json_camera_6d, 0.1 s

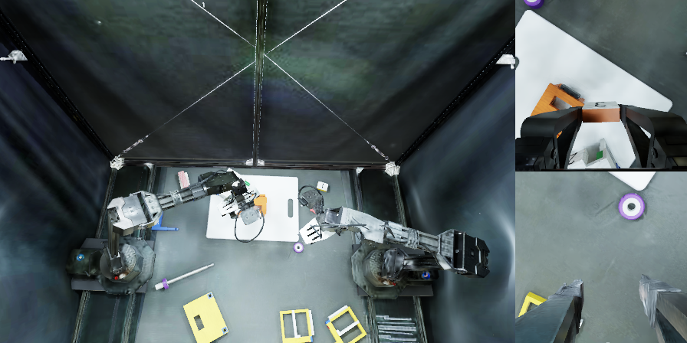R 165 200 1012, -27 35 90, 85 -35 39, 32. L -58 154 1183, 11 61 79, -86 45 -23, 40. Camera 1254, 3 -42 -91
{"right": {"position": [0.165, 0.200, 1.012], "rotation": [-0.446, -0.872, 0.202, 0.853, -0.346, 0.390], "gripper": 0.032}, "left": {"position": [-0.058, 0.154, 1.183], "rotation": [0.497, 0.652, -0.573, -0.861, 0.451, -0.234], "gripper": 0.040}}

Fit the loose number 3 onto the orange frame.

{"right": {"position": [0.166, 0.206, 1.015], "rotation": [-0.457, -0.865, 0.209, 0.850, -0.356, 0.388], "gripper": 0.032}, "left": {"position": [-0.001, 0.205, 1.207], "rotation": [0.392, 0.699, -0.598, -0.917, 0.352, -0.189], "gripper": 0.000}}
